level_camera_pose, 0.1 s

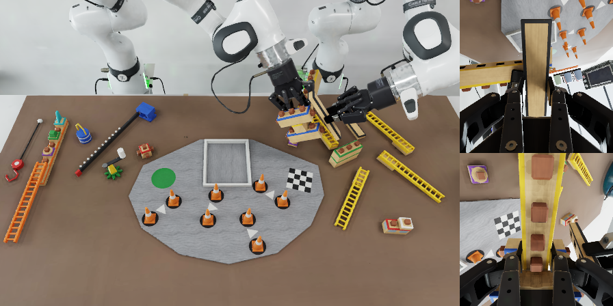R 229 688 642, 49 75 -44, 75 -62 -21, 33. L 287 645 604, -80 60 0, -15 -21 -97, 31. Camera 890, 3 81 59, 100 -3 0
R557672410549575456575438479033 L572661401420560500485479403031

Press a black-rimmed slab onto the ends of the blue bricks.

R557672410549575456575438479000 L569660399419558496489477403000
